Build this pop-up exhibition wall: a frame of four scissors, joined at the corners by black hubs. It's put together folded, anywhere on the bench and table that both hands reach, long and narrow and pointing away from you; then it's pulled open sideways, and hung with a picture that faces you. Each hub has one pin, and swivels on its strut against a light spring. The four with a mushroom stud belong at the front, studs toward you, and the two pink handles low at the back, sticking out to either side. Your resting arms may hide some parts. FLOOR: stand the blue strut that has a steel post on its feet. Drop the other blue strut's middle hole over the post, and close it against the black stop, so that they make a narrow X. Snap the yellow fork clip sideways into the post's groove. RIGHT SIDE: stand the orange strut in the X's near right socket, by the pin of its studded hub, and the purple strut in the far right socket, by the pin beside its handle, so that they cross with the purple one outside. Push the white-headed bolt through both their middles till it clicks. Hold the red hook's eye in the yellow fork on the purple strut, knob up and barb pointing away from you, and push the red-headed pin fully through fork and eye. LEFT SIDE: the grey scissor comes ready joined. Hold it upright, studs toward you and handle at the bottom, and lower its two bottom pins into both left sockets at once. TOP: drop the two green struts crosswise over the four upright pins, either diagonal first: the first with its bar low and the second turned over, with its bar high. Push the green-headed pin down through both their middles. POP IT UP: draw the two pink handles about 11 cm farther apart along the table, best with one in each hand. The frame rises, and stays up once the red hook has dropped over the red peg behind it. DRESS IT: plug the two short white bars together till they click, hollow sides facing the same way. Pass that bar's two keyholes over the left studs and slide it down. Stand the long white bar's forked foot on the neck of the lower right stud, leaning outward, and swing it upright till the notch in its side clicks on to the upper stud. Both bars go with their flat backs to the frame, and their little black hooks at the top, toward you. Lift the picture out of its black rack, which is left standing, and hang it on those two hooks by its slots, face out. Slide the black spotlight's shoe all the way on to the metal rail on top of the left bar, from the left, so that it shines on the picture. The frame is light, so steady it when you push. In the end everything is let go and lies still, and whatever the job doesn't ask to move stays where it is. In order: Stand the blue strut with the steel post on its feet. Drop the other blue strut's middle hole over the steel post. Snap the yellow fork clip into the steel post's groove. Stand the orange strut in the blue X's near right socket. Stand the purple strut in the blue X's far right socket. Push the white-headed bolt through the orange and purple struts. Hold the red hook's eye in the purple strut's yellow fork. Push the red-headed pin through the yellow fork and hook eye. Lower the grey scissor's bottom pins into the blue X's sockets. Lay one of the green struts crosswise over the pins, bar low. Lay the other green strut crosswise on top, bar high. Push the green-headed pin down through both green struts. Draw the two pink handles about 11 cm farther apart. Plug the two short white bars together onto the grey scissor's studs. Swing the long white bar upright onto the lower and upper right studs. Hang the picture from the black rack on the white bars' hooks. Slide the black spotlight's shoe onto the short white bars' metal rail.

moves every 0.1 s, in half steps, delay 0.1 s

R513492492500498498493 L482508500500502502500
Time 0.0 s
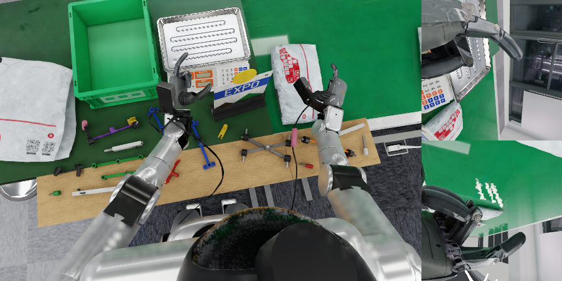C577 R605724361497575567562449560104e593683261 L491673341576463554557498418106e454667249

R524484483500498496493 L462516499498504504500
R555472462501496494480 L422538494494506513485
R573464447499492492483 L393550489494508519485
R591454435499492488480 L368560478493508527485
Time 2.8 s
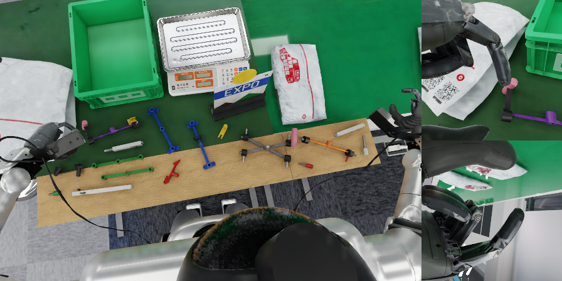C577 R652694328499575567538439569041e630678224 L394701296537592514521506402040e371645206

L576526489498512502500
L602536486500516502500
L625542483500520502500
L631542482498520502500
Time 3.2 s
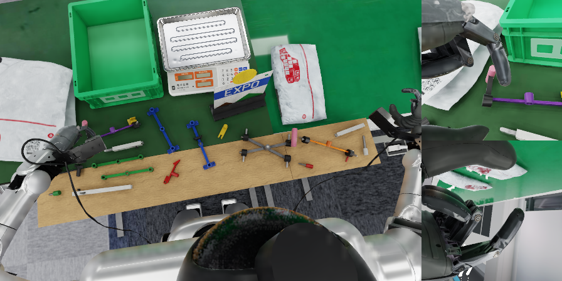C577 R652694328499575567538439569041e630678224 L409707293535593510512506401040e374650207

L635540484498520502500
L634538488500520502500
L637538487500522500494
L637538487500522500494
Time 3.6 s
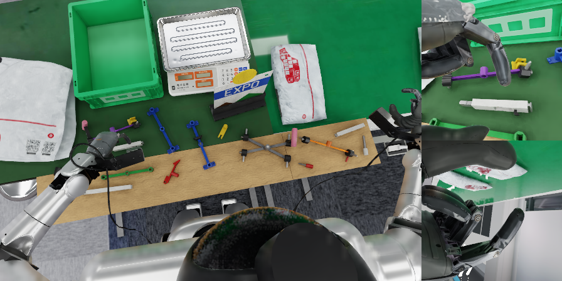C577 R652694328499575567538439569041e630678224 L438718289532595502495504400037e383662213

L636538489500520502500
L636536489500520502500
L637536487498520500500
L637536487498520502500
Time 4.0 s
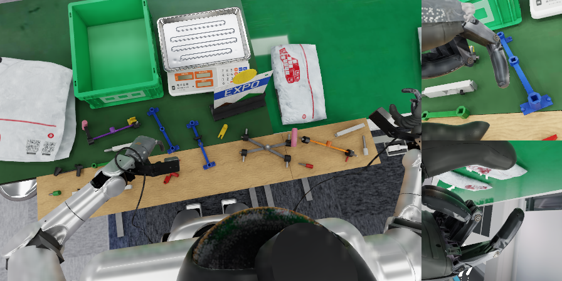C577 R652694328499575567538439569041e630678224 L461726286529596497482503402034e395672219

L634536488500520502500
L634534488500520500500
L618528490500518500500
L604520493500514500500
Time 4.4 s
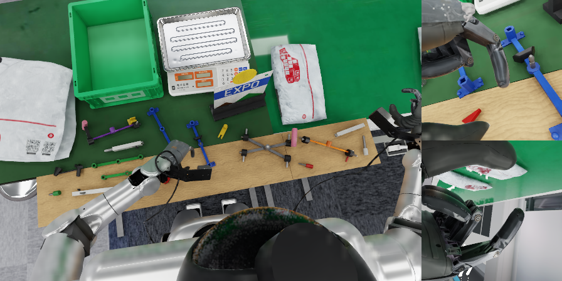C577 R652694328499575567538439569041e630678224 L488736282525597491467500406034e413679226

L569512496500508500500e562514506
L547504498500506498500e543512497
L523504495
L510500497
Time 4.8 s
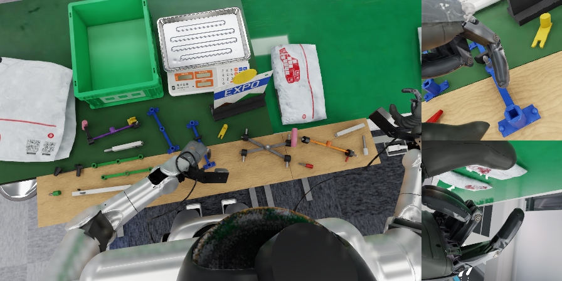C577 R652694328499575567538439569041e630678224 L498738281524597490462500408034e423681228

hold
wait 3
L500506498
L502514498
L504524499
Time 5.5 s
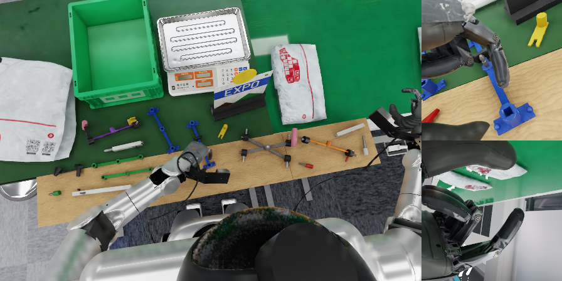C577 R652694328499575567538439569041e630678224 L498739281524597490462500407034e424681228

L508532497500502502500
L509532495
L510526497
L508518497
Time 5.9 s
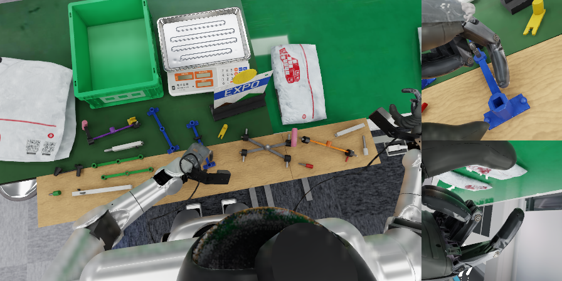C577 R652694328499575567538439569041e630678224 L499745281523597490462500408034e427682229

L506510497
L504504499500502498467
L502502498500502500467e505504493
L500500500500500500487e505504493
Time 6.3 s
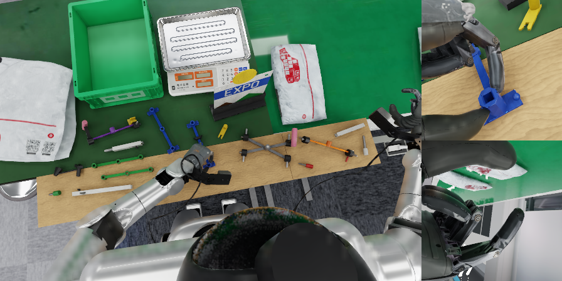C577 R652694328499575567538439569041e630678224 L500747281523597490461500408016e429682229

L502500498500500498487
L502500496500500500487
L500494498
L500486498
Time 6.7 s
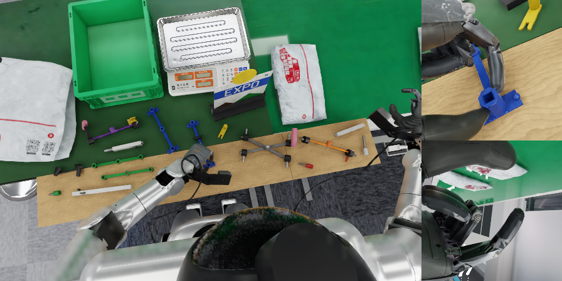C577 R652694328499575567538439569041e630678224 L500746281523597490461500408016e429682228

L500472500
L498462502
L498464504
L498470504
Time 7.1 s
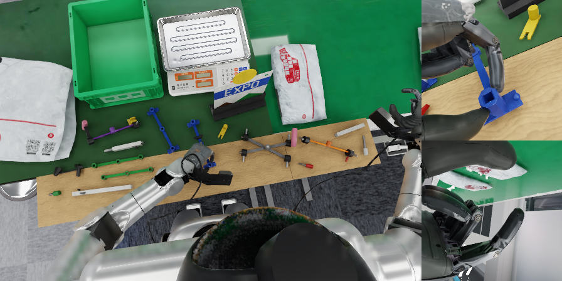C577 R652694328499575567538439569041e630678224 L501740280523597490461500408016e427682227

L498482504
L498494504
L497498506
L498498504
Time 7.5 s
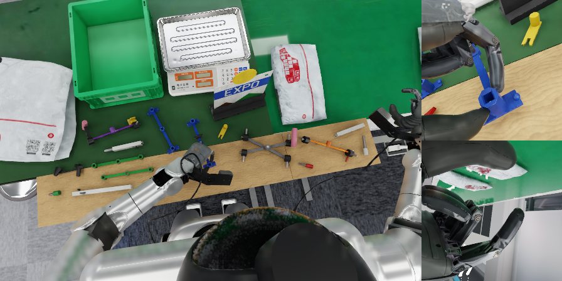C577 R652694328499575567538439569041e630678224 L500738280523597490461500408016e425682228

L498498504
L498498504
L500498504
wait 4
L490502497500510500490
L481504494500520500490
L459508489500538500490
L445510485500552500490
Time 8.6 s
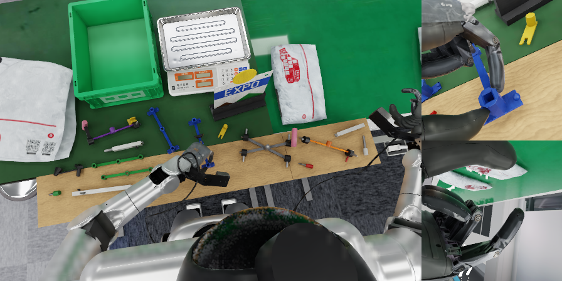C577 R652694328499575567538439569041e630678224 L498738278523596486447500415016e421680231

L429514489501556504490
L427514491503560504490
L440518495504548502490e485484520
L456524501502534502490e505498507
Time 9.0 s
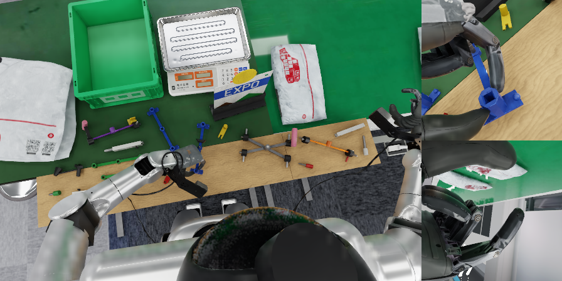C577 R652694328499575567538439569041e630678224 L487741275515597479419500441016e415675237

L481530492498518500490
L497528494498508500490
L503520494
L504510497
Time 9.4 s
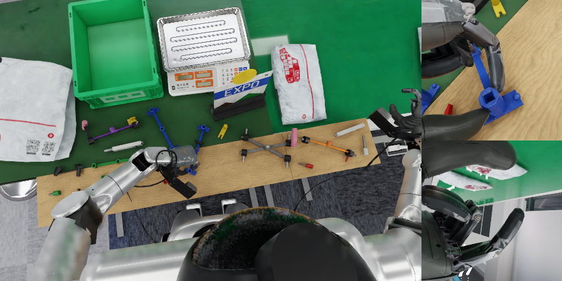C577 R652694328499575567538439569041e630678224 L482746275512597477413500451016e417675238

L502504496e507508491
L500504496e503508488
L503504492
L503502494
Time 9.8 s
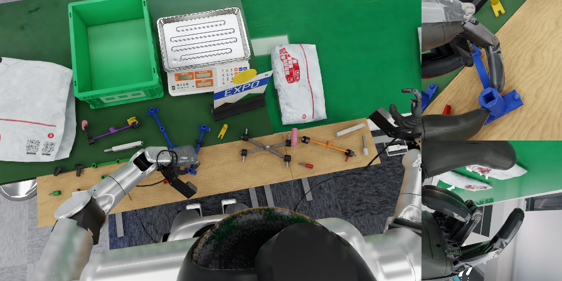C577 R652694328499575567538439569041e630678224 L482747275512597478413500451016e418675237

L501502494
L500502496
L500502496
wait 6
L498500500500500500523
L498500500500500500523
L498500500500500500516
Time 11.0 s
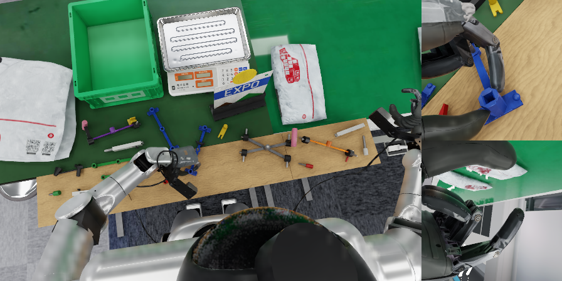C577 R652694328499575567538439569041e630678224 L483747274512597477412500452024e418676237

hold
hold
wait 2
L501492504
L499488506
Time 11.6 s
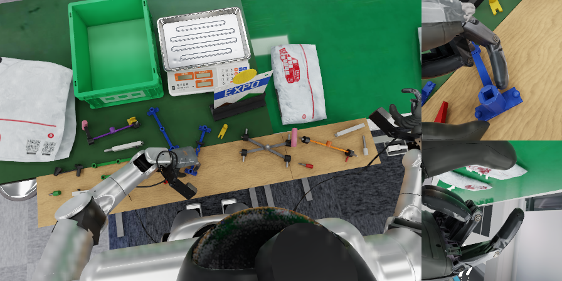C577 R652694328499575567538439569041e630678224 L482746274512597477412500452032e417675237

L492476515504498502500
L485468524508496503500
L468468548519496510493
L450474564528494518493
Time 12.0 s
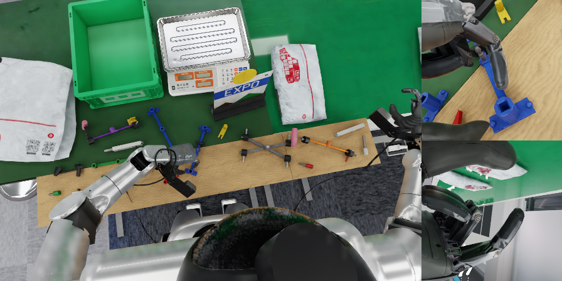C577 R652694328499575567538439569041e630678224 L480742278510598482413500451032e415674237

L437484583537492523493
L428494592543492525500
L437496583539494523500
L447498570534494520500e498496504
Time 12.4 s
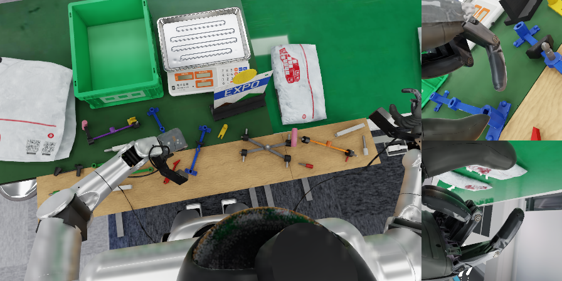C577 R652694328499575567538439569041e630678224 L466739296492599512416500446024e410671239

L466500548522496515500e502500500
L481500526511496507500
L495500509
hold
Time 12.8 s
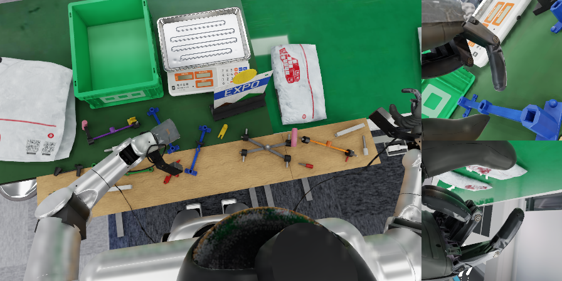C577 R652694328499575567538439569041e630678224 L461739303484596523417500444024e409670240

hold
hold
L500506502
L500512504
L500524504
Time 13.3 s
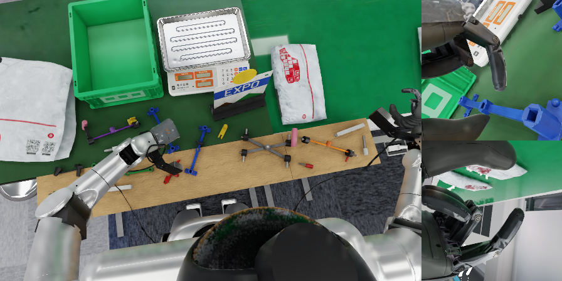C577 R652694328499575567538439569041e630678224 L461740304484596523417500444024e410671240

L499534506
L500534504
L500530504
L502520502
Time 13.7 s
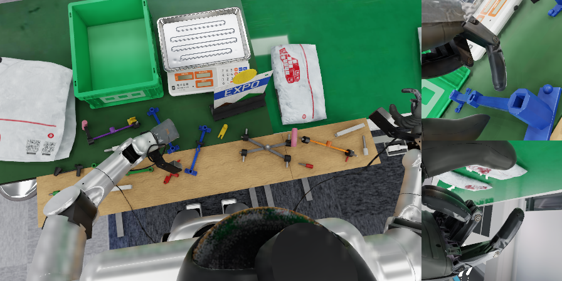C577 R652694328499575567538439569041e630678224 L460747305484596524417500444024e414671241

L504510500
L504502500500502500478
L502500500500502500478
L502500500500500500494
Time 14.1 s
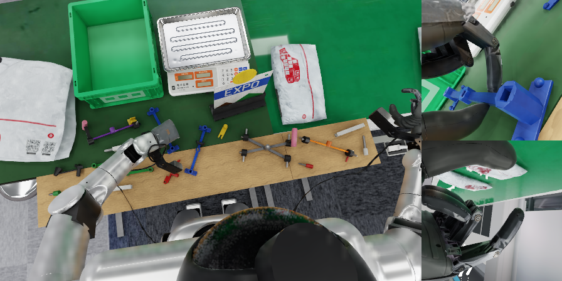C577 R652694328499575567538439569041e630678224 L460748305484596523417500444009e416672242

L502500500500500500494
L502500500500500500494
L500494500
L500488500
L498472500
L498460502
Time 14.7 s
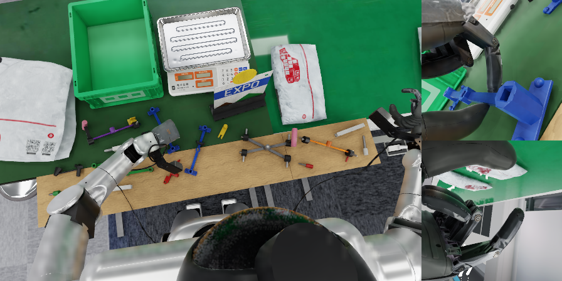C577 R652694328499575567538439569041e630678224 L460746305484596523417500445009e415671241

L496462503
L496470503
L496484501
L498492504
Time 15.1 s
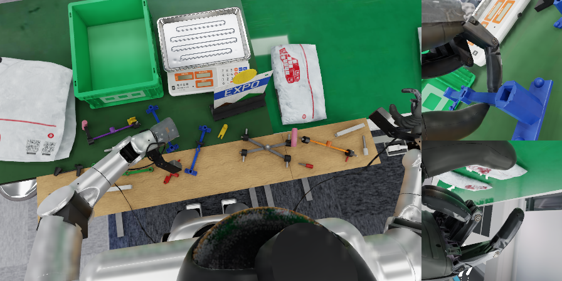C577 R652694328499575567538439569041e630678224 L460740305484596523417500445009e410670241

L498498502
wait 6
L515494492
L530488484
L565486464
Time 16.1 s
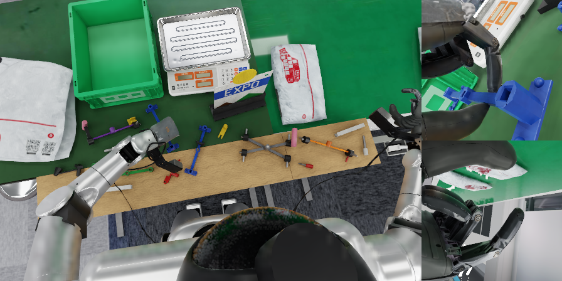C577 R652694328499575567538439569041e630678224 L462738304484596524417500444009e411671240

L591484449
L613494435498506498494
L615504432
L603514436
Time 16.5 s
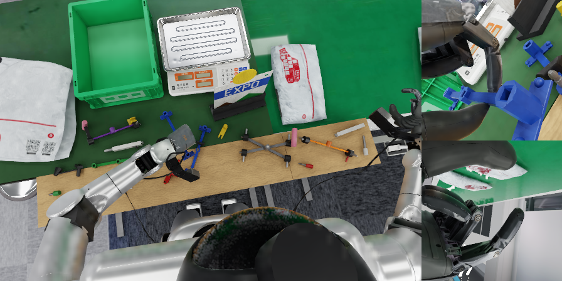C577 R652694328499575567538439569041e630678224 L481736294483596524417499444009e417674238

L592520443
L559520459
L540514471
L516508488
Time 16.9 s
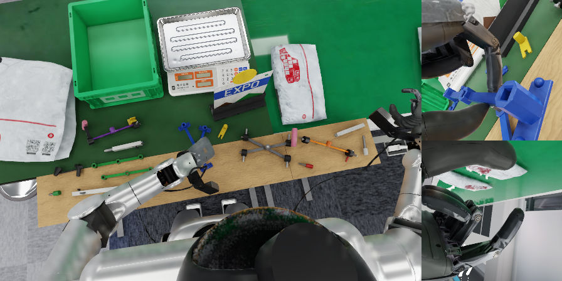C577 R652694328499575567538439569041e630678224 L494739286485596524417500445009e425678236

L507506493
L502504496
L502502496
L502502496
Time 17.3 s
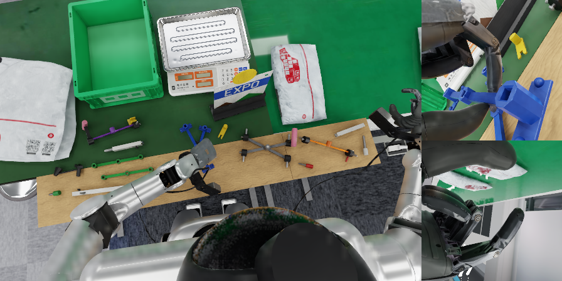C577 R652694328499575567538439569041e630678224 L495740285484596523417500445009e426678235

L502502496
L502502496
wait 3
L500502498
hold
L500506498502502502494
L500510498
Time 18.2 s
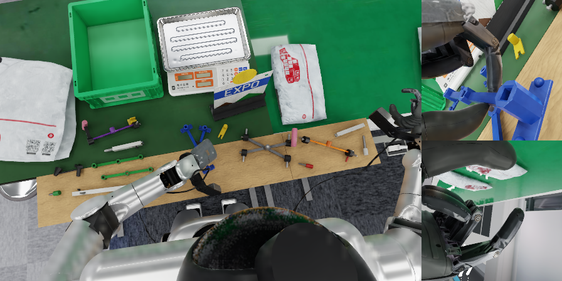C577 R652694328499575567538439569041e630678224 L495741285484596524416500446009e426679235

L500510500
L500512500
L500510500
L500510498
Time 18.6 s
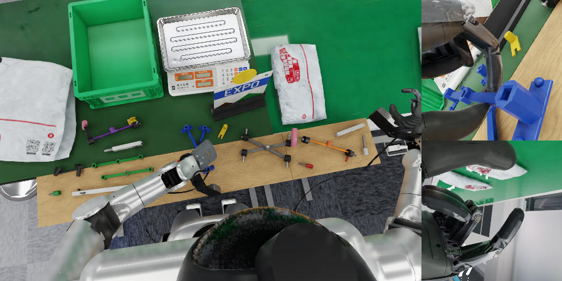C577 R652694328499575567538439569041e630678224 L495743285484596524416500446009e427679235

L500512500
L500512500
L500512500
L500512500
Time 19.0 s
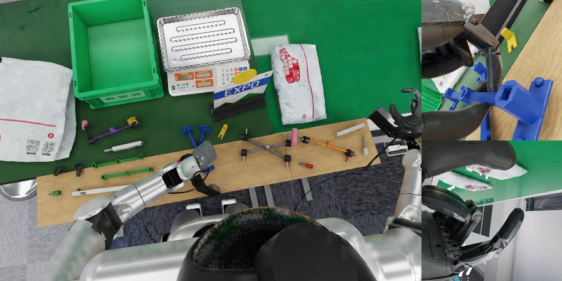C577 R652694328499575567538439569041e630678224 L495745285484596524416500446009e428679235

L500512498
L502512498
L502512498
L500508500
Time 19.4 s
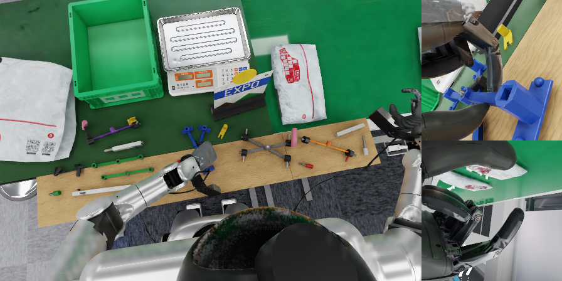C577 R652694328499575567538439569041e630678224 L495747285484596524416500446009e429679235

L500506500
L500506500
L500504498
hold
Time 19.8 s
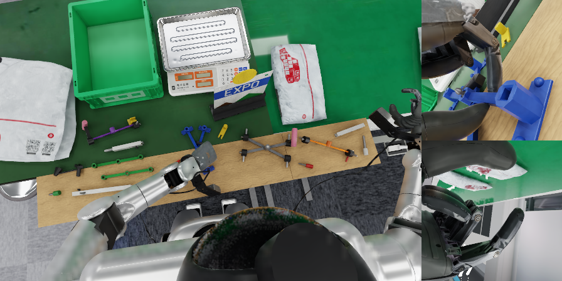C577 R652694328499575567538439569041e630678224 L495748285484596524416500446009e430679235

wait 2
L498502498500504500494
L498502498500506500494
L492500499500510500494
L490500499500514502494
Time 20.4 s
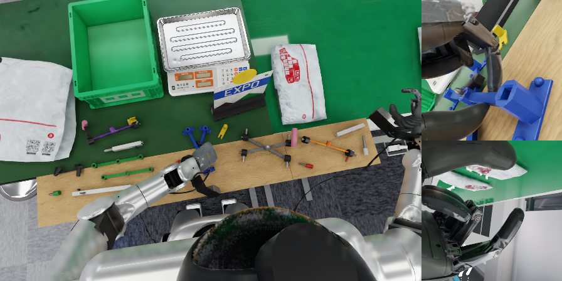C577 R652694328499575567538439569041e630678224 L495748284485596525414500449009e430679235

L490500501500512502494
L492500503500508500494
L494500503
L496500503
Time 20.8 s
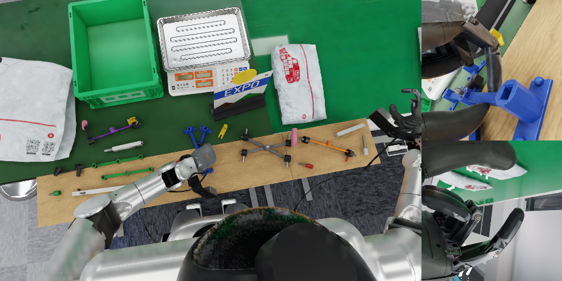C577 R652694328499575567538439569041e630678224 L494748284487596526411500455009e428678236

L496500503
L496500503
L496500503
hold
hold
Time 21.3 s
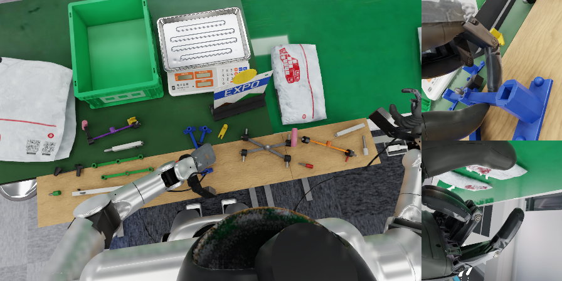C577 R652694328499575567538439569041e630678224 L494748284487596526411500455009e428678236

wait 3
R482506498498496498500 L500500500500500500518
R464512498496492498500 L500500500500500500518
R424528495490484497500 L500494498500500500512
R396538491487478494500 L504486497
R378544489487476494500 L497468494498496498500
